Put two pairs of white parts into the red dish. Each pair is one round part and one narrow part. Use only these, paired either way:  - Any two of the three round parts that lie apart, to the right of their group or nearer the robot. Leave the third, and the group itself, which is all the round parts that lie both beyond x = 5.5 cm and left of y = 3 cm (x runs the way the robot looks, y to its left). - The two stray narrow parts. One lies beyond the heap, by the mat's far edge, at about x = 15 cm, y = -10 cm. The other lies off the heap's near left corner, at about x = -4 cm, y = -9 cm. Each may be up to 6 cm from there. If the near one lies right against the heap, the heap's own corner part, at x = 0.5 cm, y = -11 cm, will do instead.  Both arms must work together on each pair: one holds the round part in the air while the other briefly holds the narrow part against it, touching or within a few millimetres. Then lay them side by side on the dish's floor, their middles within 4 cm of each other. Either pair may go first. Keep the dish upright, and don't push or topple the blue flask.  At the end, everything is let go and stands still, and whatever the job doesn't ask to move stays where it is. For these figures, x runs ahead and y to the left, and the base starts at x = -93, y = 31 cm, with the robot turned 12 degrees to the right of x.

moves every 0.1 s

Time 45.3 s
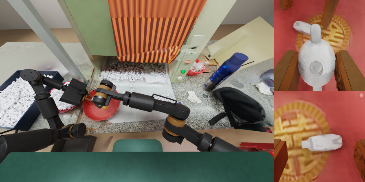C558 R443644323466592520550499586037e538592279 L428637321570571497497499400018e405633269 E500557

R517453498500502500500 L508500502500474510500
R534464497500509501482 L508501501499474510500
R549479494499516500482 L508501500498473511500
R559494495499522499491 L507501500497473511500
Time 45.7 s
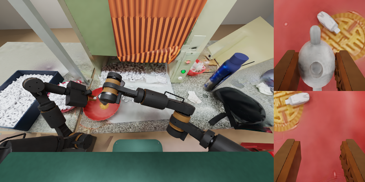C558 R460631321471592526566499575021e547598282 L430638323552583521538499408018e415636262 E500557

R561500495499525499500e520541484 L507501500496473509500
R562503494498527499500e514541476 L508502501494473509500
R560504491497529501500 L508502501493473509500e517499496
R562504493498529500500 L508503501492474507500e516497498
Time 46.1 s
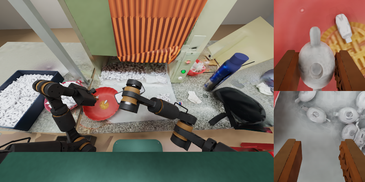C558 R487631319485593533591500542021e554613276 L432638324529591531574499432018e424636259 E500557

R562504493498529499500 L506505501492475507500
R561503493498527500500e513522483 L505504502493479505500
R561503494498524500500e514521483 L504504502494484503500
R556504494498519500500 L503507502496490502500
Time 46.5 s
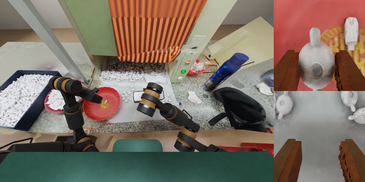C558 R513632316498594534600500504021e561622270 L434641324514595527590500456018e430634258 E500557

R550504495499515500500 L503509503498495501500
R540511499500508500500 L501506501
R531519503
R519521505
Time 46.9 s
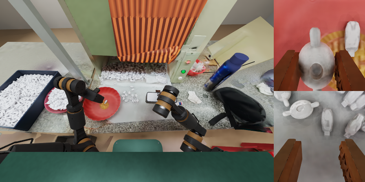C558 R528637316502594534600500494021e570628267 L434643325512596527591500459018e431634258 E500557

R508519505
R503515504
R502512503
R501506502
